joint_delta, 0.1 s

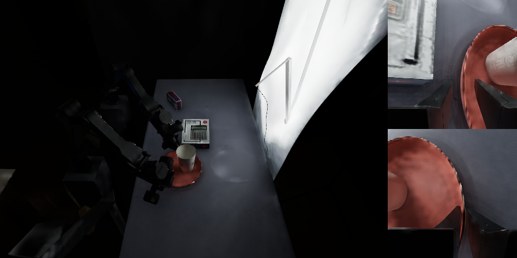R joints -23 108 62 -18 -21 7, 405 -352 27, 51 17 -84, -32 -87 -37, 3. L joints -46 135 98 -10 -9 -52, 436 -164 32, 58 -38 -72, 1 -88 47, 23. Camera 520 -871 849, -2 72 -69, 100 2 -1

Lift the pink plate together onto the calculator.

R500500500500500500497 L501514515499501500501
